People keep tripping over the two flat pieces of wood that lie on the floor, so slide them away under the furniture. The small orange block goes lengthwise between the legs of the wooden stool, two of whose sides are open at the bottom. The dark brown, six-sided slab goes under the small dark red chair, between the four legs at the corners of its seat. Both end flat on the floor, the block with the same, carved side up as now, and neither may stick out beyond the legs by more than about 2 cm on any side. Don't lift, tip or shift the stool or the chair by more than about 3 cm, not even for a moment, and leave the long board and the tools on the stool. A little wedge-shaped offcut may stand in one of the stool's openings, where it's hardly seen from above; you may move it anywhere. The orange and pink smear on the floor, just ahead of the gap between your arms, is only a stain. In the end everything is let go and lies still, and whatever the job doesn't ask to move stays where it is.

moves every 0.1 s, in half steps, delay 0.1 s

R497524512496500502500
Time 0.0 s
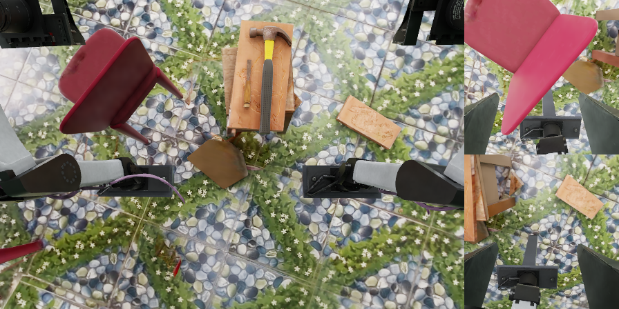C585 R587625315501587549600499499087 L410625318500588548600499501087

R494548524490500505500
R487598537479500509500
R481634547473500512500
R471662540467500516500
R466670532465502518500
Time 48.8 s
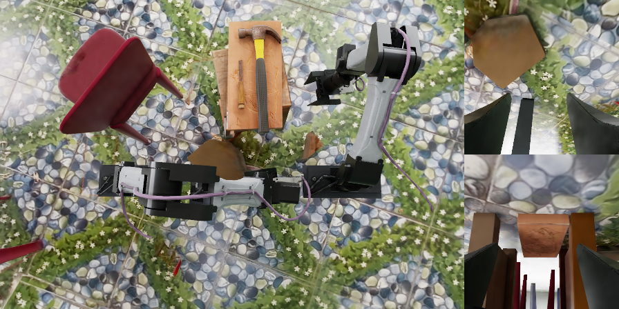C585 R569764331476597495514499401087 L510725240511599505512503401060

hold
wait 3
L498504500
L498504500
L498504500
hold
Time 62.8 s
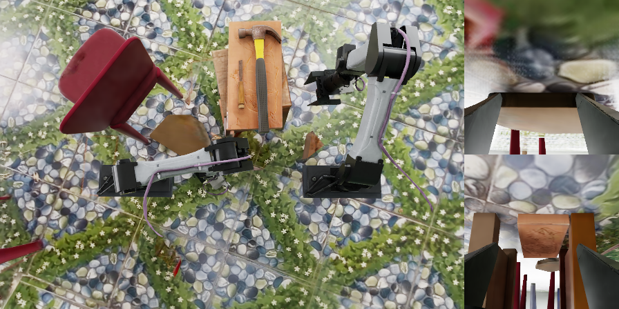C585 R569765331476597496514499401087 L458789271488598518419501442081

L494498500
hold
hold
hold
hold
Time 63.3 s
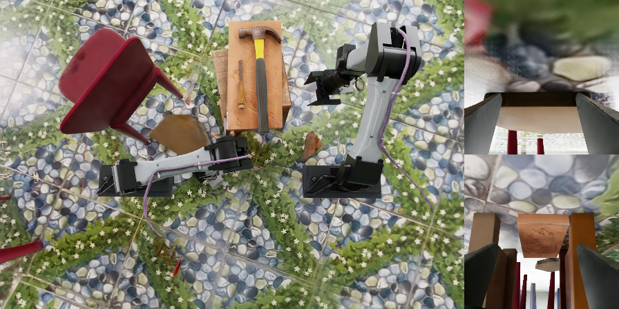C585 R569765331476597496514499401087 L457789271488598517419500441081

hold
L530476498500500494500
L556450496503500488500
L569418491499498486500
L581402490495498482500
L559398490479496481500
L533400490467494482500
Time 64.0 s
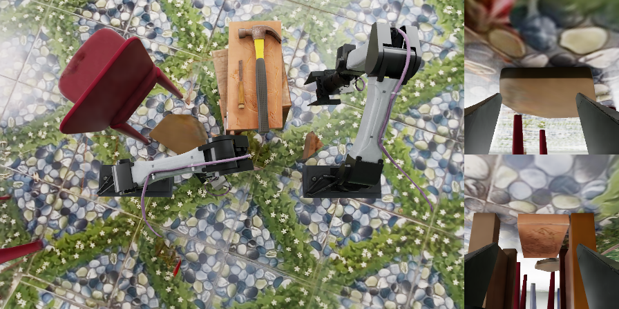C585 R569765331476597496514499401087 L461776270489598515419500441081

L505426492455496479500
L500450494450500472500
L505484492448506464500
L519504491451510455500
L534538494461510449500
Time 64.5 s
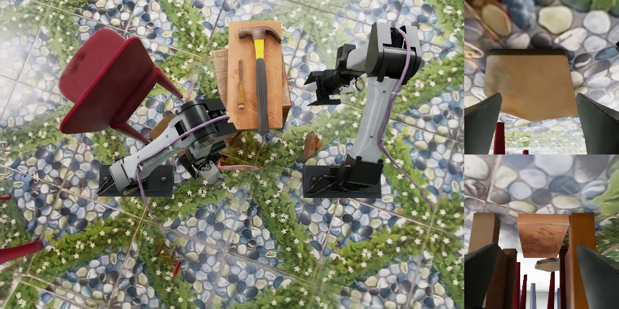C585 R569765331476597496514499401087 L456764270499599487425491435081

L531568490467512452500
L521580481476512466500
L531576490486512473500
L538562499495510480500
L532556502499506484500
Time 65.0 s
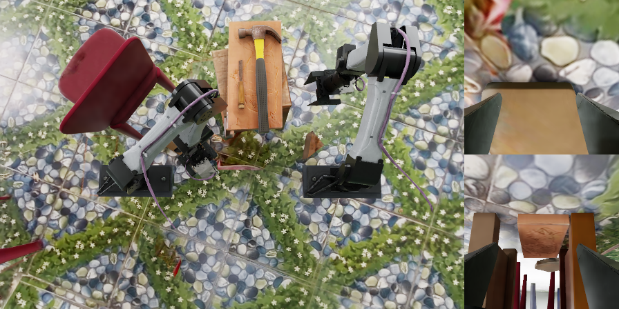C585 R569765331476597496514499401087 L456777269518594471422495438081

L524544502499502490500
L520538501499502492500
L524524504501502492500
L524514506501502492500
L524508506501502492500
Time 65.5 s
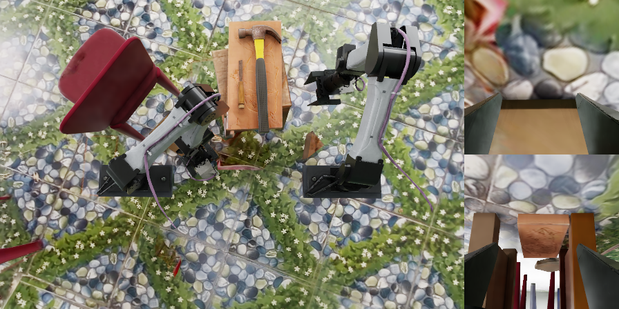C585 R569765331476597496514499401087 L456785268519594470421496439081

L526506506501500492500
L524506504501502492500
L522506504501502492500
L518504503500500494500
L512502499
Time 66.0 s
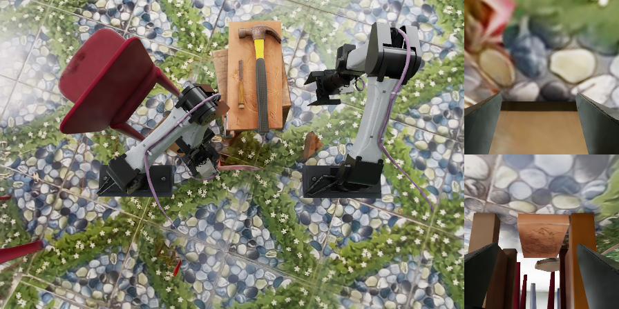C585 R569765331476597496514499401087 L458786269521593471421499439081

L506500498
hold
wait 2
L493502510
L485502519500498500500
L484504525502496502500
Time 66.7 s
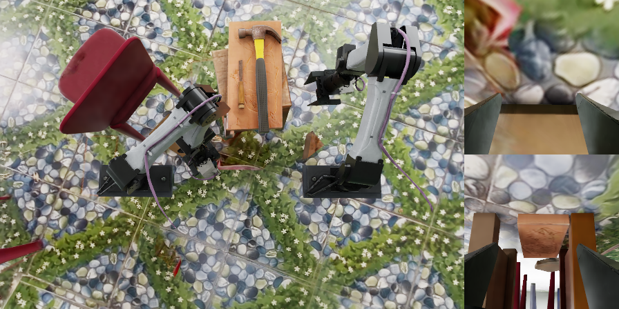C585 R569765331476597496514499401087 L459786270523593471421500439081

L482504529504496504500
L484506527507496509500
L482506529511494511500
L479508537515490515500
L475508542519486519500
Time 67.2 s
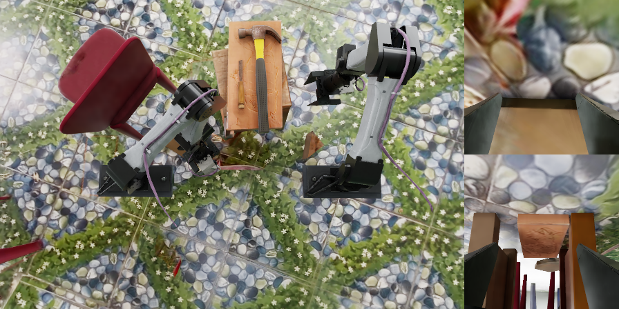C585 R569765331476597496514499401087 L459787273524593473423501437081

L471510548520482523500
L466508550520480525500
L464508556522476526500
L460508559522474528500
L452506563520472527500
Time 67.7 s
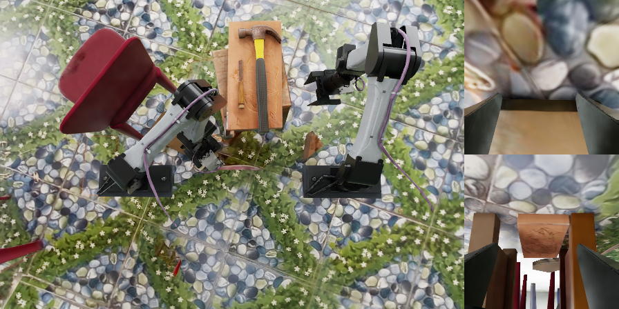C585 R569765331476597496514499401087 L458788281518597484428502431081

L447506567520472529500
L443504566520472529500
L441500564520474527500
L438498560518476527500
L434496558516478529500
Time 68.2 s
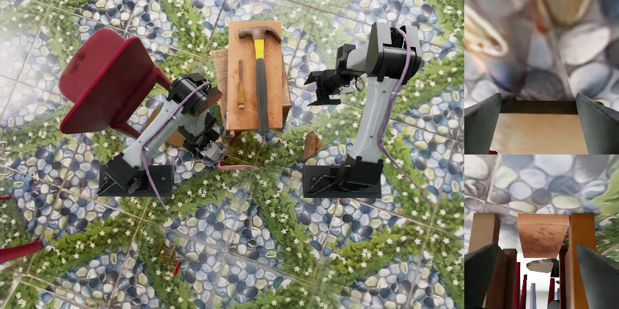C585 R569765331476597496514499401087 L453790291508600496439502421081

L432494553516480529500
L430492553516482529500
L426492549516484529500
L425492547516486529500
L421494543514492529500
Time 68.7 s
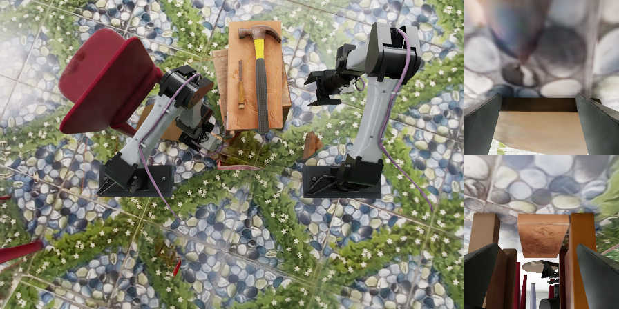C585 R569765331476597496514499401087 L445790300497600503448501415081

L417494538512494531500
L415494534512500533500
L416492532514502533500
L416492530514506533500
L414490530514508533500
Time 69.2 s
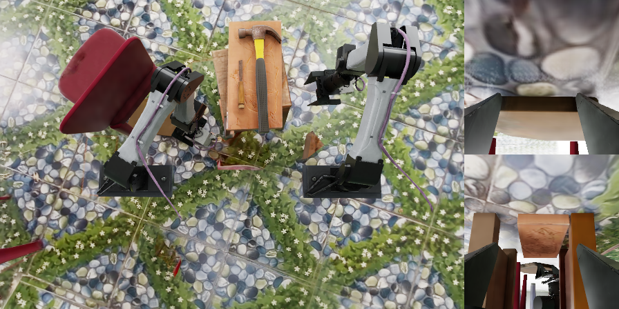C585 R569765331476597496514499401087 L434790306485598510452501413081

L416488532512512531500
L416488530512514531500
L426488527510516529500
L436488520506516526500
L451488511502512522500
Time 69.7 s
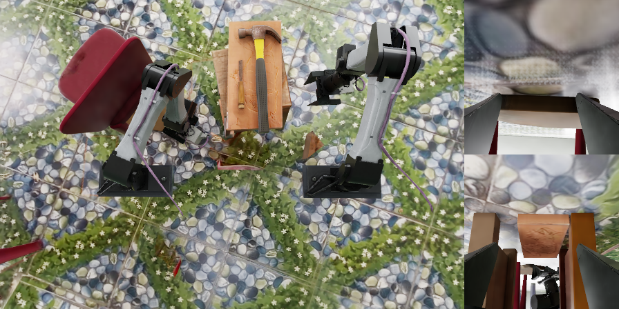C585 R569765331476597496514499401087 L424790311476595519447504415081

L464488505501508518500
L470488502499504516500
L472488500501502514500
L472488500501500514500
L472490500501500512500
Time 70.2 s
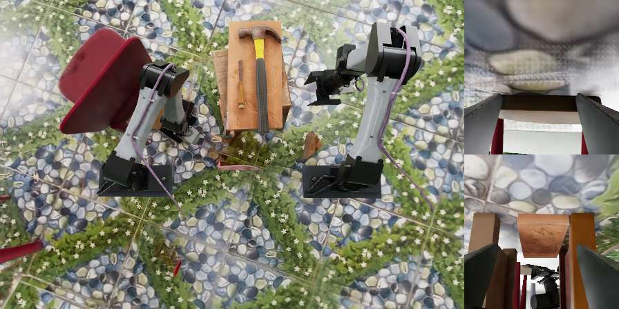C585 R569765331476597496514499401087 L422790313474594521443502418081

L476490498499500510500
L482494497499500508500
L492496497
hold
hold
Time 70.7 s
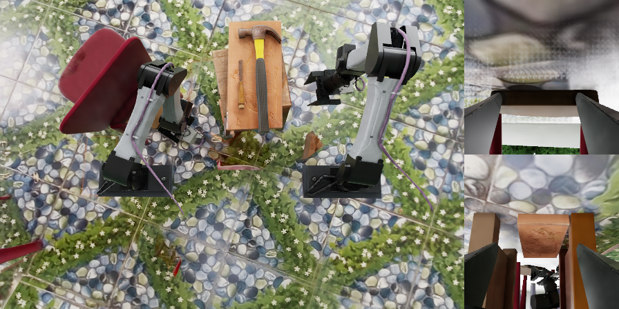C585 R569765331476597496514499401087 L418789313469593522443500418081

hold
hold
L526490496502500498500
L553480494504502496500
L581458486507500492500
L601440485511498489500
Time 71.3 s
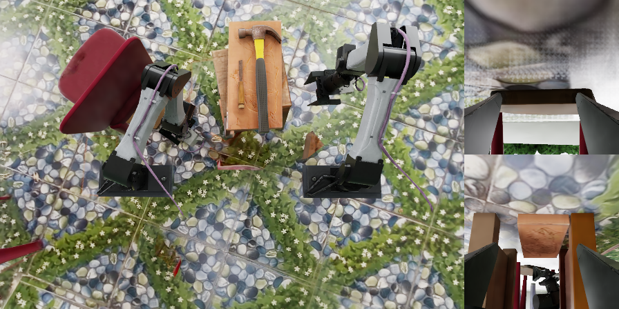C585 R569765331476597496514499401087 L421788310467592521441497419081

L597420491515494487505
L583414486513490487505
L557424486509488489500
L543440491509488489500
L530464500507488488500
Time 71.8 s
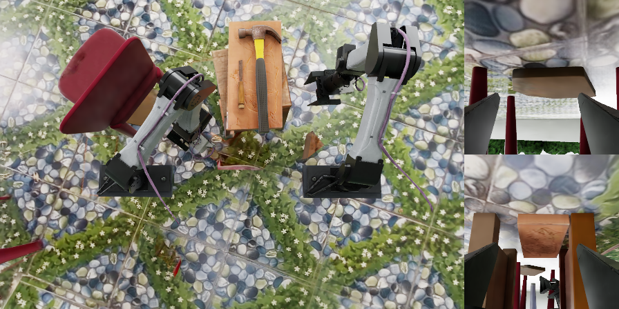C585 R569765331476597496514499401087 L433774303469592524439500421086

L526480504505492490500
L524490508505494492500
L523492510505496492500
L525492510505498492500
L525492510505498492500
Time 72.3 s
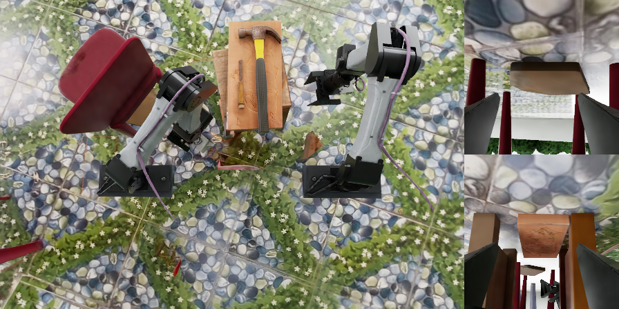C585 R569765331476597496514499401087 L434771303469592524442502419086

L521492510503500492500
L516496507
L508500501
hold
hold
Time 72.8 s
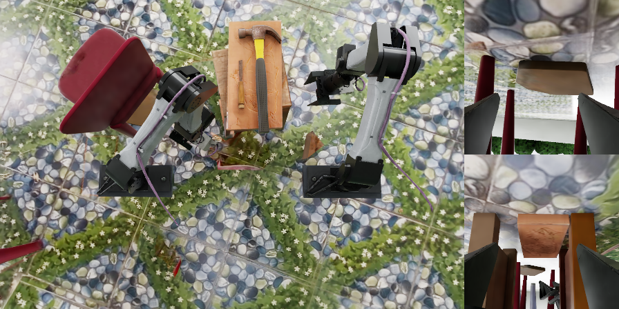C585 R569765331476597496514499401087 L437770304472592526442505418086

hold
hold
hold
hold
hold
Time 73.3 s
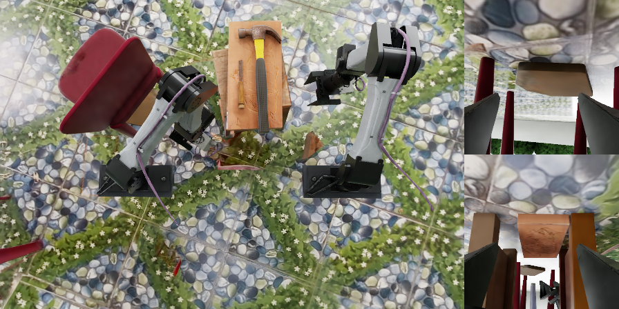C585 R569765331476597496514499401087 L437770304472593525443505418086

hold
hold
hold
hold
hold
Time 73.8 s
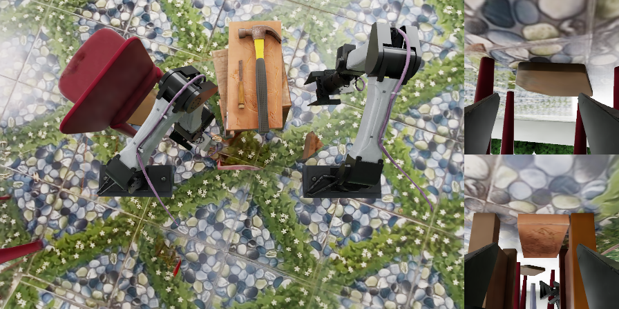C585 R569765331476597496514499401087 L437770304472593525442505418086

hold
hold
hold
hold
hold
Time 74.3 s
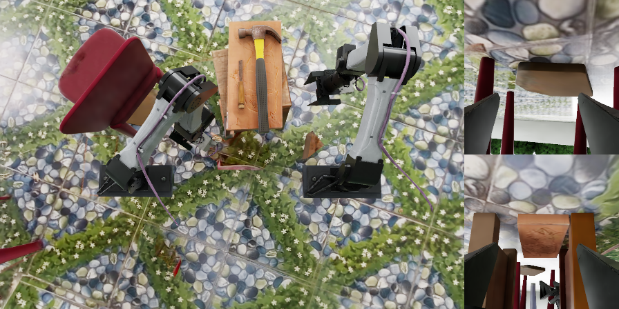C585 R569765331476597496514499401087 L437770304472593525442505418086

done
